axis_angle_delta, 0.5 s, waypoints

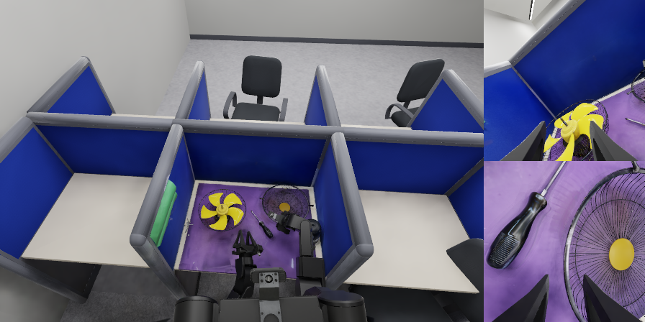R 504 -148 75, 45 22 -87, 83 -45 31, 33. L 381 47 230, 99 0 15, 9 -81 -58, 43. Camera -106 77 1304, 65 -3 -76, -4 -100 0

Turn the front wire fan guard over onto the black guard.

right position: 1.6 0.6 -3.6; rotation: -0.40 0.69 0.60 0.7; gripper: 3.5
left position: 0.0 0.0 0.0; gripper: 4.4
